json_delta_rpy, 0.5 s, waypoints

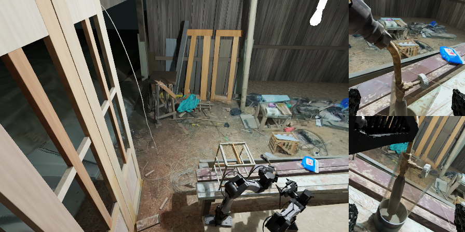R 224 -255 197, 93 36 -9, 36 -84 40, 93. L 296 -172 244, 84 -53 -14, -50 -85 17, 89. Camera -672 513 1453, 80 6 -59, 7 -100 0

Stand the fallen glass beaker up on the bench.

{"right": {"position": {"x": 0.1, "y": -0.1, "z": -0.1}, "rotation": {"roll": 0.1, "pitch": 0.0, "yaw": 0.0}, "grip": 1.00}, "left": {"position": {"x": -0.8, "y": 1.0, "z": 2.0}, "rotation": {"roll": -0.2, "pitch": 0.0, "yaw": 0.1}}}
